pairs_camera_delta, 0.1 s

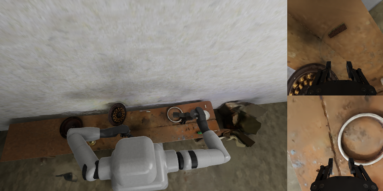R 344 233 1298, -24 35 91, 7 -92 38, 35. L -169 338 1251, -10 31 94, -60 74 -31, 34. Camera 1393, -1 -39 -92

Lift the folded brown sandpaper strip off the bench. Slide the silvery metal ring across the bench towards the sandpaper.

R: position x=-1 y=+3 z=+10 rotation rx=-0.4 ry=+1.2 rz=-4.9 grip=-1 | L: position x=+3 y=+2 z=+10 rotation rx=+0.6 ry=+3.6 rz=+9.8 grip=-1
